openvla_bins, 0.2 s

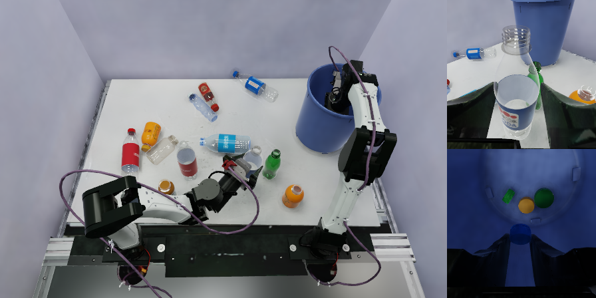R 389 -97 1011, -2 25 97, 98 17 -2, 28. L 89 36 841, 65 -72 26, 76 59 -26, 61. Camera 951, 0 -51 -86

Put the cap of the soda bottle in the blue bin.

128 141 146 119 128 125 0 128 136 141 126 127 129 58
